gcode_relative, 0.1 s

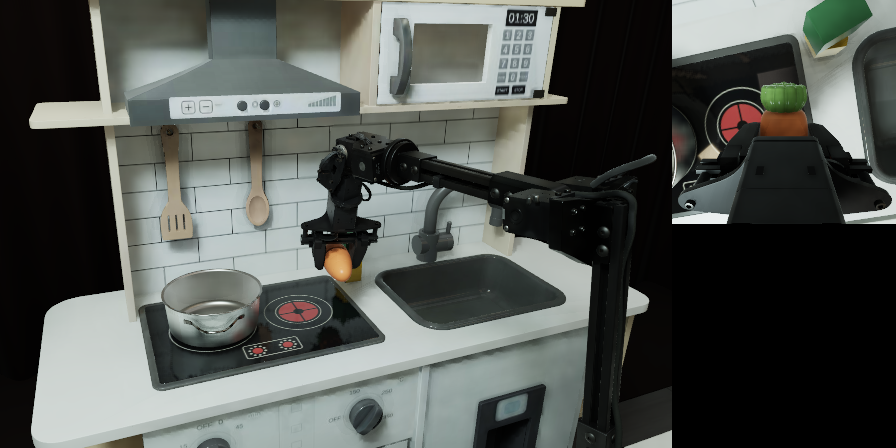R 370 64 195, 29 -4 -95, -24 -97 -3, 36. Camera -228 362 497, 84 -41 -36, -43 -90 2

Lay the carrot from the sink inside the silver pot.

G91 G1 X1.3 Y12.3 Z2.4 A0.1 B-0.3 C1.0 S0.0
